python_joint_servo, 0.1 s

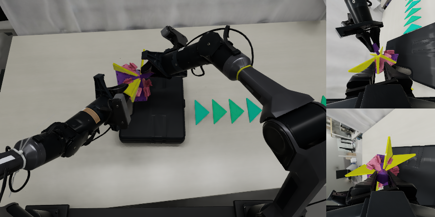R joints 24 113 -88 49 48 -5, 402 9 190, 21 69 -69, 11 -72 -69, 26. L joints -34 85 -31 1 -26 62, 331 76 191, 77 -52 -37, -52 -18 -83, 22. Camera -4 2 762, 44 -5 -90, -3 -100 4
right.servo_j([0.418, 1.978, -1.530, 0.849, 0.833, -0.081])
right.gripper.move(0.026)
left.servo_j([-0.588, 1.484, -0.545, 0.023, -0.461, 1.089])
left.gripper.move(0.022)

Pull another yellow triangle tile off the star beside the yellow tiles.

right.servo_j([0.418, 1.978, -1.529, 0.848, 0.833, -0.079])
right.gripper.move(0.000)
left.servo_j([-0.585, 1.492, -0.557, 0.026, -0.471, 1.088])
left.gripper.move(0.000)
